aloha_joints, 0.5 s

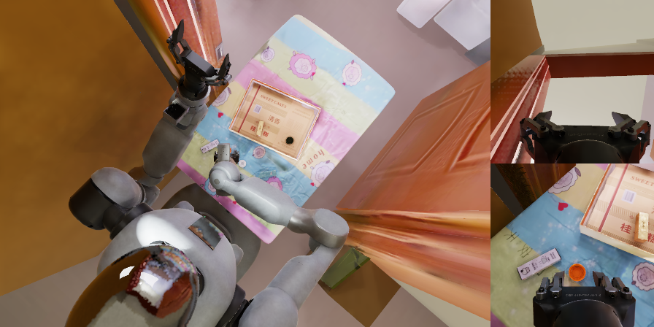R joints -15 84 -79 95 105 -21 62, 302 157 19, 32 26 -91, 65 -76 1, 49. L joints 69 -84 -38 -127 -1 -36 1, 376 234 747, 30 -7 95, 8 -99 -10, 102. Camera 200 -11 1329, 8 6 -99, 65 -76 1
[1.211, -1.471, -0.667, -2.225, -0.017, -0.622, 0.025, 1.00, -0.260, 1.458, -1.384, 1.656, 1.827, -0.365, 1.085, 0.49]

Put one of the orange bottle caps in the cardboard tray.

[1.211, -1.471, -0.667, -2.225, -0.017, -0.622, 0.025, 1.00, -0.278, 1.461, -1.371, 1.643, 1.822, -0.370, 1.088, 0.00]
